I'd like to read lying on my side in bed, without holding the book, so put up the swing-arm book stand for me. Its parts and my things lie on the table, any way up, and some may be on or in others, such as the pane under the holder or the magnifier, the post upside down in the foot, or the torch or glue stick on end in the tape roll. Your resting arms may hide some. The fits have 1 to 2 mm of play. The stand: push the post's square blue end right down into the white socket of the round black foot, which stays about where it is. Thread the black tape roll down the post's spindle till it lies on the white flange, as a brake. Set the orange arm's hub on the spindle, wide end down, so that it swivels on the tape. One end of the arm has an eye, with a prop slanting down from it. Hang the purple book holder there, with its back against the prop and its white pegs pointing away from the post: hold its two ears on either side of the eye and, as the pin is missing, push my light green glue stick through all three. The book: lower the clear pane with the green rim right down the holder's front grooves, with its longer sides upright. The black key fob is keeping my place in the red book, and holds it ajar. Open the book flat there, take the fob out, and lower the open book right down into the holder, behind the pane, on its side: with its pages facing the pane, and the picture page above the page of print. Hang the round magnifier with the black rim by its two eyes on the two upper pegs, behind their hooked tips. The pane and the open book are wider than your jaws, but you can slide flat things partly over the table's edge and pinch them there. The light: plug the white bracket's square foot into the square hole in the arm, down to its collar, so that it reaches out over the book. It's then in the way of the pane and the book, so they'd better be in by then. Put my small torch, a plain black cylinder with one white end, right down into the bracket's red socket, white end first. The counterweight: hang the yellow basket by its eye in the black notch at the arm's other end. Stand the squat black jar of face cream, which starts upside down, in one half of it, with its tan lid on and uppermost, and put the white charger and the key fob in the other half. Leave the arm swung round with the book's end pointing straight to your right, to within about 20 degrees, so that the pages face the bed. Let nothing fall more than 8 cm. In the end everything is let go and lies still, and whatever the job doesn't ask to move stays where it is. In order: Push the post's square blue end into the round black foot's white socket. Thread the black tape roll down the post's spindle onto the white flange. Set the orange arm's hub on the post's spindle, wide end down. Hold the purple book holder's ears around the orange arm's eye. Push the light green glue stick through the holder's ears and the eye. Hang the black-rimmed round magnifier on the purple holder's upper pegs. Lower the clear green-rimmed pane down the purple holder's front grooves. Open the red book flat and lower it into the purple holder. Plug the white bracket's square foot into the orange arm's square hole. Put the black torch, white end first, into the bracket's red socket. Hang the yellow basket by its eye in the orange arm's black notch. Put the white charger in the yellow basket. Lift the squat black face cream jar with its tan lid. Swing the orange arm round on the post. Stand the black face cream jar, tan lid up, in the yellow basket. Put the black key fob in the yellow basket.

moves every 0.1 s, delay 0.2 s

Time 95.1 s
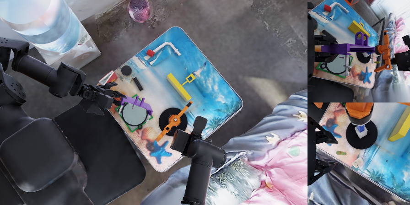C583 R538850244500600502593500462041e519753183 L466838295572569491463527411023e351772328

R497521497
R498519498
R498518499
R498511498
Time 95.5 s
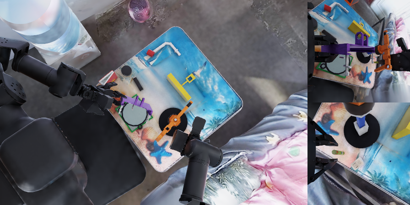C583 R538858244500600502593500462034e518755184 L466838295572569491463527411023e351772328

R499504499
R500501499499500500466
R500501499499500500466
R499500500500500500478
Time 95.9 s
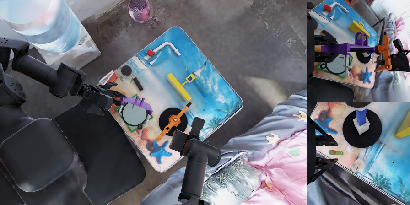C583 R538860243500600501593500462022e518756185 L466838295572569491463527411023e351772328

R499500500500500500486
R499500500500500500487
R500500500500500500487
R499491500
